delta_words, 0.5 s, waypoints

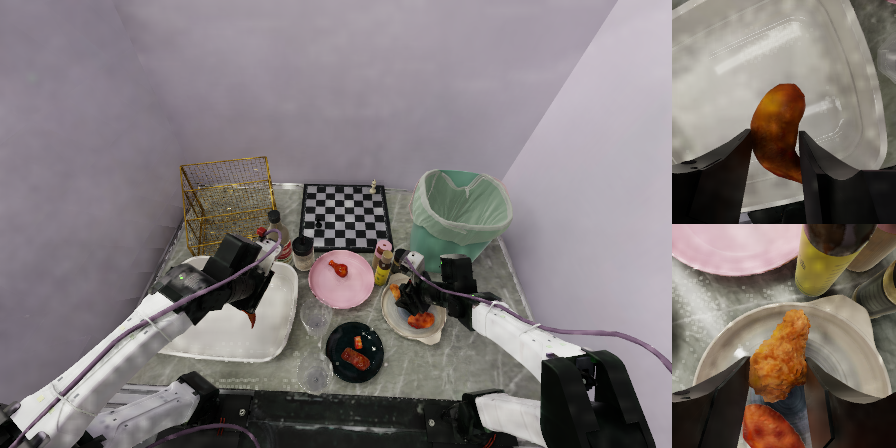R 206 746 355, -62 63 47, 60 1 80, 42. L -186 641 305, 12 84 53, 88 16 -46, 37. Camera 809, 2 77 63, 100 -3 0

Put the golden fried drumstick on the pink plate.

R left 97 up 37 near 24 tipaway 0 close 4 L close 4
